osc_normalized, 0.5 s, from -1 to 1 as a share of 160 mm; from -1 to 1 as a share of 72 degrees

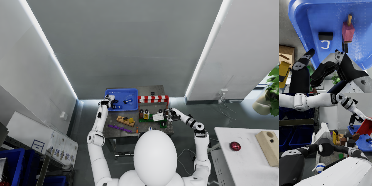R 457 -140 206, -4 99 -13, 100 3 -5, 28, tips -5 111 212, -5 156 204, -15 117 145, -33 120 143, -51 125 142. L 667 278 54, 0 -51 -86, 100 -2 1, 47, tips 86 92 178, 89 167 183, 74 120 126, 90 121 117, 107 125 111. Camera -59 52 1117, 62 -1 -78, -1 -100 0

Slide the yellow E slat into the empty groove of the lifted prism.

[0.000, 0.000, 0.000, 0.000, 0.000, 0.000, 1.00, 0.000, 0.000, 0.000, 0.000, 0.000, 0.000, 0.000, 0.000, 0.000, 0.000, 0.000, 0.000, 0.000, 0.000, 0.000, -0.199, -0.163, 0.200, 0.048, -0.044, -0.172, -0.03, 0.000, 0.000, 0.000, 0.000, 0.000, 0.000, 0.000, 0.000, 0.000, 0.000, 0.000, 0.000, 0.000, 0.000, 0.000]
